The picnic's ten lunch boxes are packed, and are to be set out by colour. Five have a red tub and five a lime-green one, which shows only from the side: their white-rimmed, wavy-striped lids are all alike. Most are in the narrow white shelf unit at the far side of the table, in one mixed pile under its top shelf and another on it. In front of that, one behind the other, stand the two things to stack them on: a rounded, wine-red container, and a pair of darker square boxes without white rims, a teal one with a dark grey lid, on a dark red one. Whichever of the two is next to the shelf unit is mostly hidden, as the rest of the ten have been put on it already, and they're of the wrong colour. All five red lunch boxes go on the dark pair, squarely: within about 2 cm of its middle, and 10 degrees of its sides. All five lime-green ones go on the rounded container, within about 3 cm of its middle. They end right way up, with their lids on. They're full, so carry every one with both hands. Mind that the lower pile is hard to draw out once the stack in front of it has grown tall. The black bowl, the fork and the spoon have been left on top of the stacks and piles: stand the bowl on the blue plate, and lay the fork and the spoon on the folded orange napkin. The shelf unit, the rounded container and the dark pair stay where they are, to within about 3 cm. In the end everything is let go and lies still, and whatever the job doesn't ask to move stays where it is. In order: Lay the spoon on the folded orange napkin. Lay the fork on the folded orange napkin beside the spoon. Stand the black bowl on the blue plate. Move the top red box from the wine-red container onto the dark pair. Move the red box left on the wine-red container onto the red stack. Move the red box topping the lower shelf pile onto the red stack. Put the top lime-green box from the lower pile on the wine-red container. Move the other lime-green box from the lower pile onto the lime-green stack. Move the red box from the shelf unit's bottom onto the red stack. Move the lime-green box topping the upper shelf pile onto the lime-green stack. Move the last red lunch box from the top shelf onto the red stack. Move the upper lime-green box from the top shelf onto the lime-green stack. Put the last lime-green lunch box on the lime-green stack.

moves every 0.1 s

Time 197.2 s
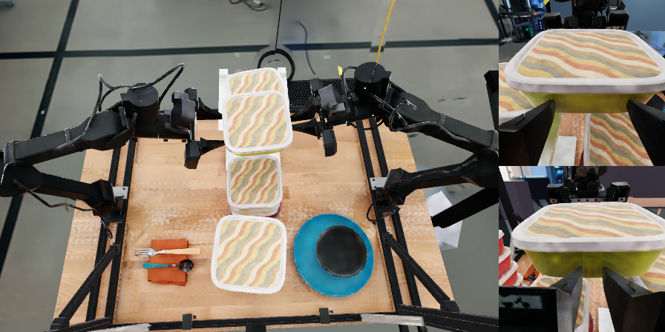C567 R522645339404527492493502600018 L485643334596527510510500401065

R498500483 L501502487500501500500
R498500485500501500500 L501503487500502500500
R497501485 L501503487
R498501490 L501502492
R498502490500501500500 L501504492500501501500
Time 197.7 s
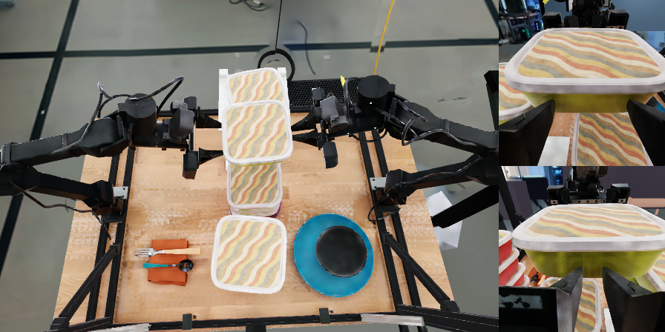C567 R522644332404527494494502600018 L485644328596527508508500400065

R498504487 L501505489
R497505485500501500500 L501506487499501501500
R498503485 L501506488499502500500
R498503490 L501504492
R498508493500501500500 L502508494
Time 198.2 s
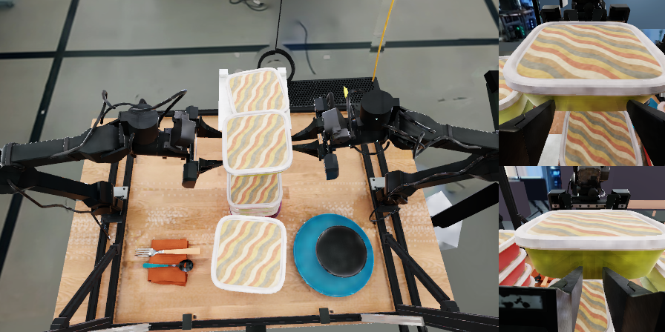C567 R523645326403526496496501600018 L485647323596528505506500400065

R498513493 L501511495
R499515493 L501514495
R499514494 L500513495
R499513494 L500512495
R498514495 L501511497
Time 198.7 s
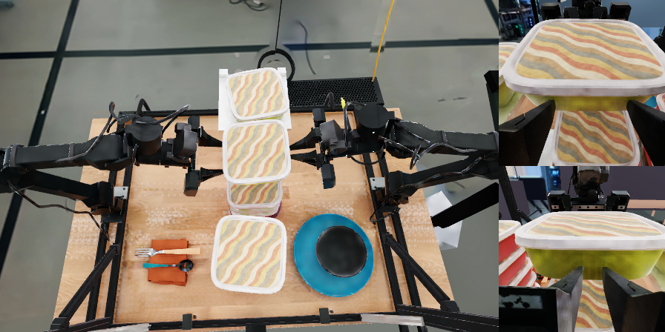C567 R522651324403526497497500600018 L485653321596529505505500400065

R499515496 L501512498500501500500
R499516496500501499500 L501513498
R499516497 L501513498
R499516497 L501513497
R499516497 L501513498
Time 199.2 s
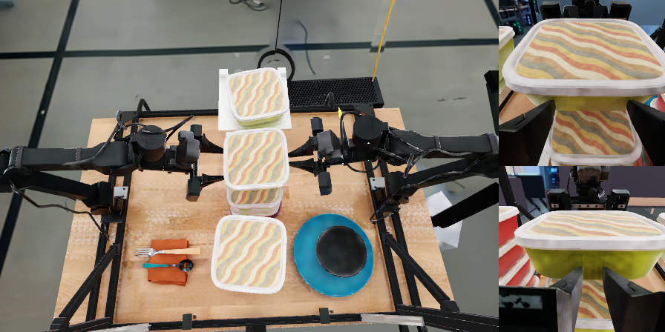C567 R522659322404527498498500600018 L485661319595530504505500400065

R499515496 L501513498
R499510498 L501507499
R499510498 L501507499
R499514498 L501509499
R498516497 L501512497
